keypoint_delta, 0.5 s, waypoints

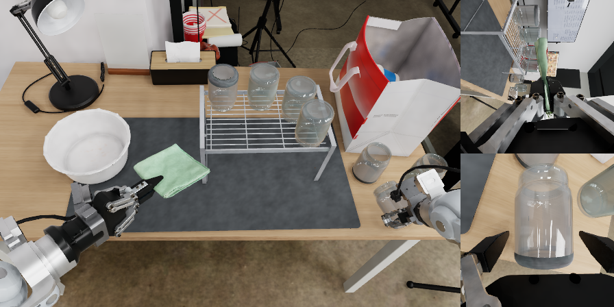R 488 821 418, 11 88 47, 91 -28 30, 101. L -104 531 319, 67 15 73, 3 -98 18, 6. Camera 857, 3 81 58, 100 -4 0

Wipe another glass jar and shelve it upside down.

R500502502560481519439518480 L500500500500506499500494501
